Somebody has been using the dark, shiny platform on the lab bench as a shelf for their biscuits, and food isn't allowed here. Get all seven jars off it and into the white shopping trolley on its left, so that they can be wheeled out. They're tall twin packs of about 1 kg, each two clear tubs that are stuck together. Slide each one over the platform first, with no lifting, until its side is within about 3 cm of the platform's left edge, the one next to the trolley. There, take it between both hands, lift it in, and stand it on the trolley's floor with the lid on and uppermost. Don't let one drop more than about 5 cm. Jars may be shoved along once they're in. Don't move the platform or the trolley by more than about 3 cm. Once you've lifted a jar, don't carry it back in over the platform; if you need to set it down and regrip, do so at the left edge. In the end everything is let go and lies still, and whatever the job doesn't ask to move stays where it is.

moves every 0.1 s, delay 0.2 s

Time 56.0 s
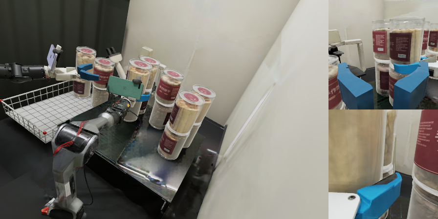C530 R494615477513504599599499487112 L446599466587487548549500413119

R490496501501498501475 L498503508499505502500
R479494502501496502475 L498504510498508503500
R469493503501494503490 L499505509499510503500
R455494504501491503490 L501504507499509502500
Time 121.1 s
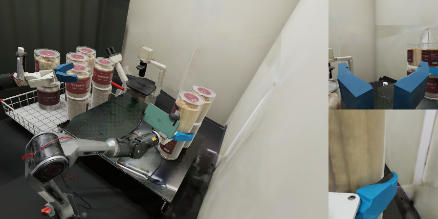C530 R555616423563505577577501437108 L432591439585469543545500411120

R493491505501498499490
R484490512502495500490
R475489518503493501490
R464489525503490501490
R456489529504488502490
R458489526504488501490
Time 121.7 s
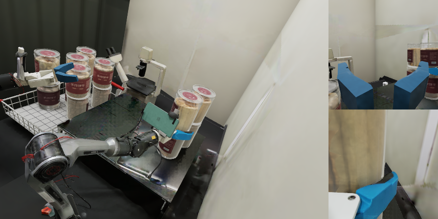C530 R550616427559506580580500441108 L432591439585469543545500411120

R457489524504488501490
R455489524504488502490
R454489523504488502490
R451489523505488502490
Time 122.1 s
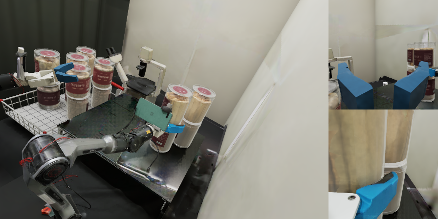C530 R540616435550507586586499450108 L432591439585469543545500411120

R450489522505488501490
R452489520505489501490
R451489518504488501490
R450489516504488502490
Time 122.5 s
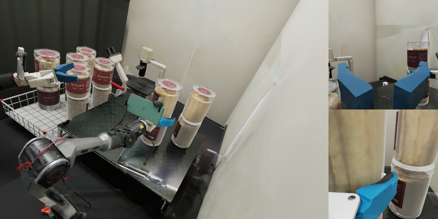C530 R528616441541507591591500459108 L432591439585469543545500411120

R452489514504489502490
R450489514504488502490
R448489513504488502490
R451489511504489502490
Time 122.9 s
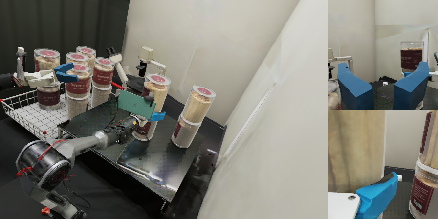C530 R515616446531507595595500469108 L432591439585469543545500411120

R450489509504489502490 L501501500499500501500
R449489507504488502490 L501501500499500502500
R451489506504489502490 L500501500499500503500
R449489504504489502490 L500498500499500504500
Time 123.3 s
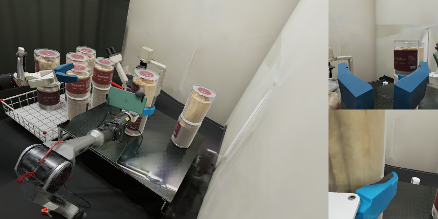C530 R501616450521507598598500479108 L432593439585471543545500411120

R447489503504488502490 L499498499498501505500
R451490502504489502490 L499498498498501505500
R450489500504489503490 L499497498500500501500
R449489498504488503490 L499496498502500497500
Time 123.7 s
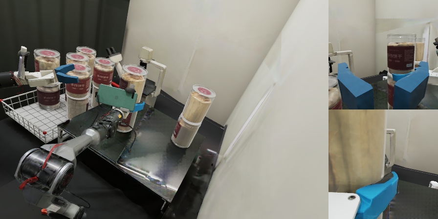C530 R485616453508507599600500492108 L432594439587477544545499411120

R451489497503489503490 L498494499503500495500
R450489495503489503490 L502494498503501494500
R449489493503488502490 L507494499503501495500
R452489493504489503490 L509496501503500496500
